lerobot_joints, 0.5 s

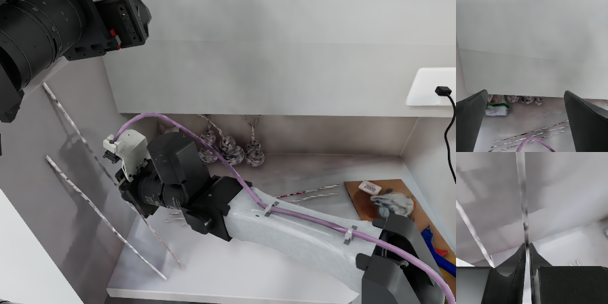R joints 54 76 60 -2 -9 -7, 233 185 268, 42 86 -29, 91 -42 7, 4. L joints -14 72 134 -59 -6 -12, 238 131 602, 99 -12 6, -13 -97 21, 87. Camera -163 -23 720, 76 1 -65, 1 -100 0
{"right_j1.pos": 53.7, "right_j2.pos": 76.1, "right_j3.pos": 60.3, "right_j4.pos": -1.8, "right_j5.pos": -9.5, "right_j6.pos": -7.3, "right_grip.pos": 4, "left_j1.pos": -13.5, "left_j2.pos": 71.7, "left_j3.pos": 134.2, "left_j4.pos": -59.0, "left_j5.pos": -6.4, "left_j6.pos": -11.5, "left_grip.pos": 100}

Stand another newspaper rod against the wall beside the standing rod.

{"right_j1.pos": 53.8, "right_j2.pos": 75.3, "right_j3.pos": 60.2, "right_j4.pos": -1.4, "right_j5.pos": -9.3, "right_j6.pos": -7.7, "right_grip.pos": 0, "left_j1.pos": -13.5, "left_j2.pos": 71.7, "left_j3.pos": 134.2, "left_j4.pos": -59.0, "left_j5.pos": -6.4, "left_j6.pos": -11.5, "left_grip.pos": 100}
